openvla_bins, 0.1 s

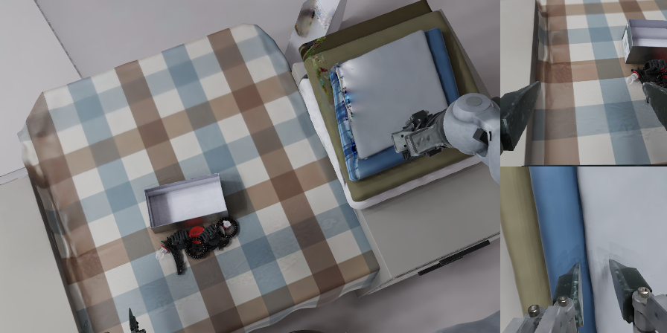R 341 -63 1351, -13 3 99, -39 -92 -2, 27. L -289 306 1269, -21 -58 78, 96 -25 7, 88. Camera 1514, 0 -30 -95

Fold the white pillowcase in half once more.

129 129 126 116 134 127 0 128 128 128 128 128 128 255
